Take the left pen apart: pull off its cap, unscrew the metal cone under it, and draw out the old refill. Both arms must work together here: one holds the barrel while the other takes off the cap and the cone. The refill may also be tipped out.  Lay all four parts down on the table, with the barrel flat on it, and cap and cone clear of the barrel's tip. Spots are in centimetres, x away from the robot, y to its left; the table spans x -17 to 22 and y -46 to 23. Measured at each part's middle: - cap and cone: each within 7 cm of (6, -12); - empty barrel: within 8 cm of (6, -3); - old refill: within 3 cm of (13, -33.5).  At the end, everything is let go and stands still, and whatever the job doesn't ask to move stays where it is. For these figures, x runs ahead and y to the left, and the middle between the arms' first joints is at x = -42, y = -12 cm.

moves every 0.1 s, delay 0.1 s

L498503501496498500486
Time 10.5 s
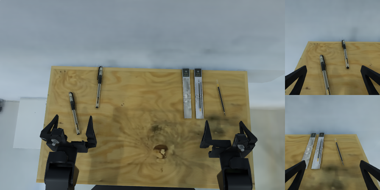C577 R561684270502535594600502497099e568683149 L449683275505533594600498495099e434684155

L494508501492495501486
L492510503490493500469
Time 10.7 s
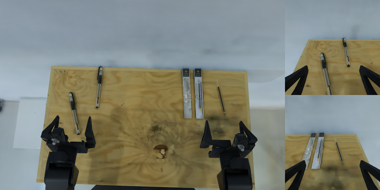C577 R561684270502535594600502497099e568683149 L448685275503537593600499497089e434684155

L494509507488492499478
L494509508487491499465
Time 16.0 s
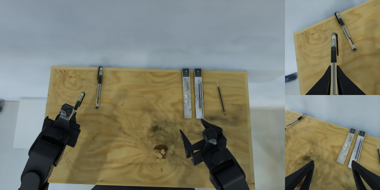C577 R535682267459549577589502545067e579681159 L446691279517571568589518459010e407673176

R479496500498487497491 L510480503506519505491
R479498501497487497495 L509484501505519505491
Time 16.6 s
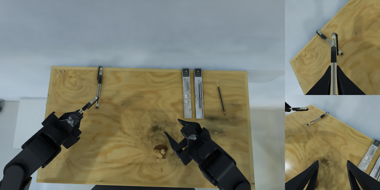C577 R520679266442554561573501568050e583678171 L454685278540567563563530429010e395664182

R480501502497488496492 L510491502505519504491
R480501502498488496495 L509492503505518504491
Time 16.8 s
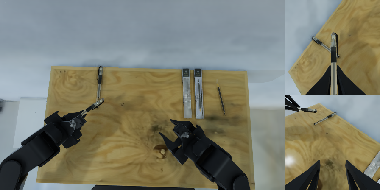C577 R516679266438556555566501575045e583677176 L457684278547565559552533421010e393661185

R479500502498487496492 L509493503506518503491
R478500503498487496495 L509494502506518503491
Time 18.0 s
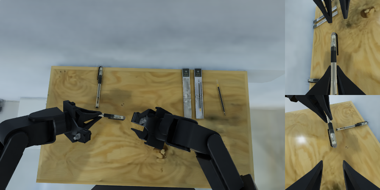C577 R493679269428566524532500595036e577669202 L470680276578558525488553416010e389646204

R486498504 L504495501504508501491
R489500505 L503496502503506501491
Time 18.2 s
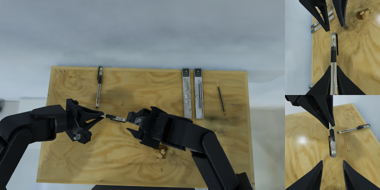C577 R490679269428565523531500595036e575669203 L472680275580557520482554418010e389643207

R490500505 L502497501503506501491
R490499503 L502496502503505500491
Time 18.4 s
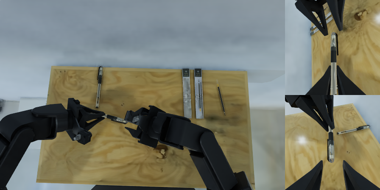C577 R489679270428565523531500595036e574669204 L472680275580557517478555420010e389642208

R490499503 L500496502502502500491
R490499504 L498497502
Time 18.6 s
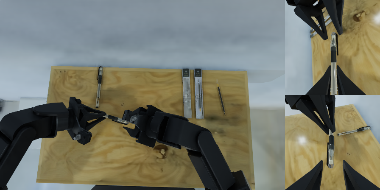C577 R488679270428565523531500595036e573669204 L473679275581556515476556421010e389641209

R490499504 L498497502
R492498503 L499497502
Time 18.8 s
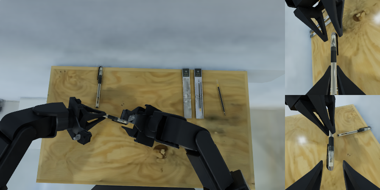C577 R487679271428565523531500595036e572668205 L473679275581556515476556421010e389641209

R495499502 L499497502
R497500502 L499497502
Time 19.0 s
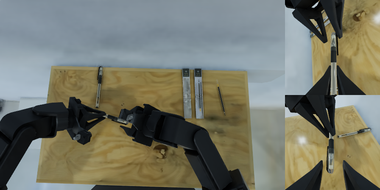C577 R486679271428565523531500595036e571668205 L473679275581556516476556421010e389641209

R497500502 L499498501
R497500502
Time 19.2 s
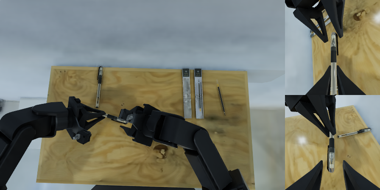C577 R486679271428565523531500595036e571668205 L472679275581557516476557421010e389641209

R497499501
R498499501 L501499500
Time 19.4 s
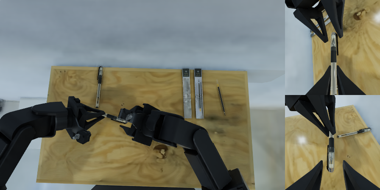C577 R486679271428565523531500595036e571668206 L472679276581557516476557421010e389641209

L501499500
hold
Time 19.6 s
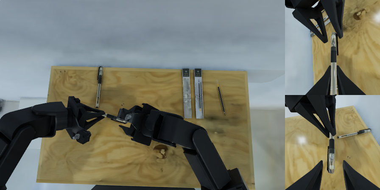C577 R485679271428565523531500595036e571668206 L472679276581557516476557421010e389641209

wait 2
R500500500500500499464
R500500500500500500464
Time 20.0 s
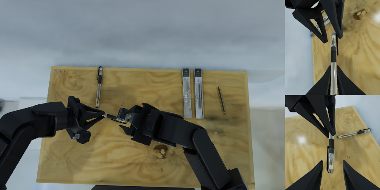C577 R485679271428565523531500595029e571668206 L472679276581557516476557421010e389641209

R499499500500500500478
R501500500500500500488
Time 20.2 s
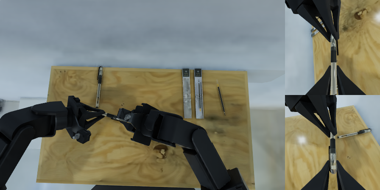C577 R485679271428566523531500595012e571668206 L472679276581556517476557422010e389641209

R500499500500500500488
R501500500500500500488
R503499498
R507499496
R514499493
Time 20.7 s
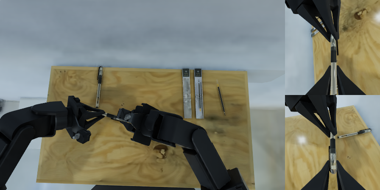C577 R485679271428566523530500595012e571668206 L472679276581556517476557421010e389641209

R520500492
R530499491
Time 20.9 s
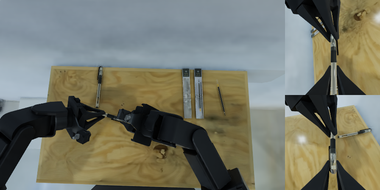C577 R486678271428566523530500595012e571668206 L473678275581556516476557422010e389641209

R539501491 L498503501
R541509499 L495504502
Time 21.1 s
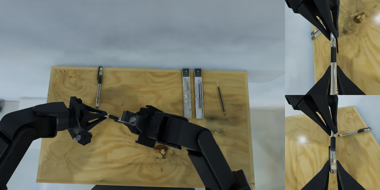C577 R490678269428565523530499596012e575668204 L474678275582555515476558422010e389641210

R532514507 L497502501
R521521514 L498501500
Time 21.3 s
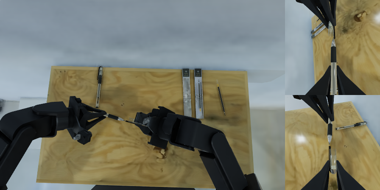C577 R497678269428565524530498595012e580667202 L473678275581556516476557422010e389641210

R520527522 L498501500
R521530528498502498490
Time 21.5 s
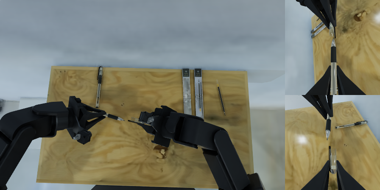C577 R498682271426564522528499596012e581667203 L473678276581556516476557422010e389641209

R520527530
R519531525
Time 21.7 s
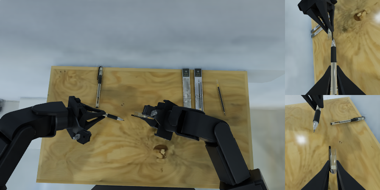C577 R501687276426563523529499596012e581665205 L473679276581556516476557422010e389641209

R516535519497501499490
R512533510
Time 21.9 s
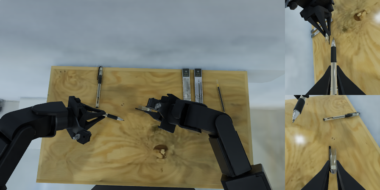C577 R503691281426563524529499596012e581663208 L473679276581556516476557422010e389641209

R509530505498501498490
R504522499
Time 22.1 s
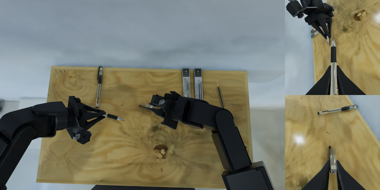C577 R506697284427564524530499595012e581662209 L473679276581556516476557422010e389641209

R502516497
R501510498
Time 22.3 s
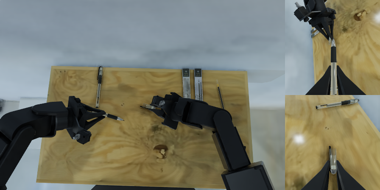C577 R506701284427564524531499595012e581662209 L473679276581556516476557422010e389641209

R500508497
R500505497499500499514
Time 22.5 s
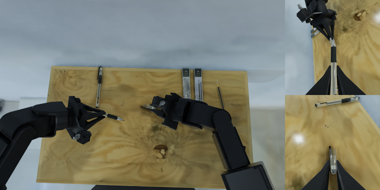C577 R507702284427564524531500595012e581662209 L473679276581556516476557422010e389641209

R499503497499499500514
R498502497499499501512
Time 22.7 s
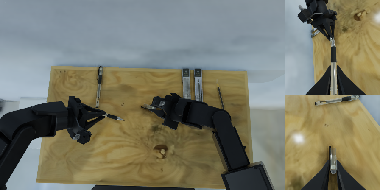C577 R507702284427565524531500595018e581662209 L473679276581556516476557422010e389641209

R499502498
R499501499
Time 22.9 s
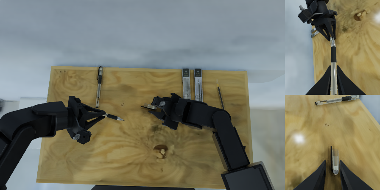C577 R507703284427564523530500595024e581662209 L473679276581556516476557422010e389641209

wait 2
R500491500
R500483500499501501500
